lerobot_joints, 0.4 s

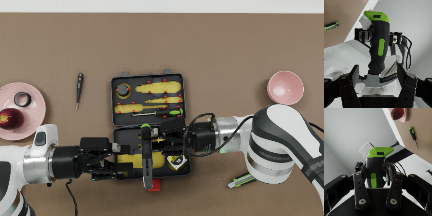R joints 2 6 19 -128 101 103 -15, 457 30 256, -7 100 0, -50 -3 -87, 49. L joints -21 -15 5 -145 -98 103 6, 416 69 285, 5 -100 -2, 57 1 82, 68. Camera 439 7 869, 16 -2 -99, -1 -100 2
{"right_j1.pos": 2.3, "right_j2.pos": 6.1, "right_j3.pos": 18.7, "right_j4.pos": -128.1, "right_j5.pos": 100.8, "right_j6.pos": 103.5, "right_j7.pos": -15.4, "right_grip.pos": 56, "left_j1.pos": -21.1, "left_j2.pos": -14.6, "left_j3.pos": 4.6, "left_j4.pos": -145.2, "left_j5.pos": -98.5, "left_j6.pos": 103.3, "left_j7.pos": 6.3, "left_grip.pos": 78}

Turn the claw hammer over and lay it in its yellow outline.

{"right_j1.pos": 2.3, "right_j2.pos": 6.1, "right_j3.pos": 18.7, "right_j4.pos": -128.2, "right_j5.pos": 100.8, "right_j6.pos": 103.5, "right_j7.pos": -15.4, "right_grip.pos": 10, "left_j1.pos": -23.4, "left_j2.pos": -11.1, "left_j3.pos": 1.6, "left_j4.pos": -141.7, "left_j5.pos": -102.2, "left_j6.pos": 107.1, "left_j7.pos": 7.1, "left_grip.pos": 77}
